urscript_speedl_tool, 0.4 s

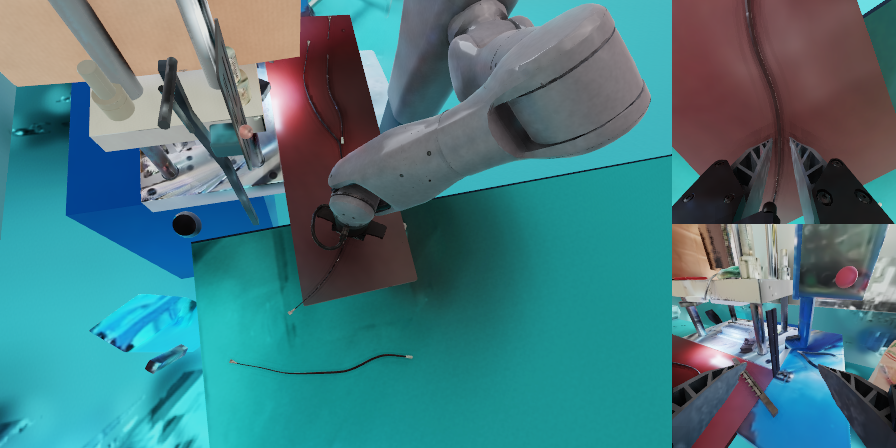R -72 648 986, -79 29 -54, -55 3 83, 82. L 74 786 243, 1 100 0, 94 -1 -33, 20. Camera 863, 6 94 33, 100 -6 0

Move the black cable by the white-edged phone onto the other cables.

speedl(in_tool([0.000, 0.000, 0.000, 0.00, 0.00, 0.00]), a=5) # right
rq_move(2) # right
speedl(in_tool([0.000, -0.001, 0.005, 0.00, 0.00, 0.00]), a=5) # left
rq_move(194) # left
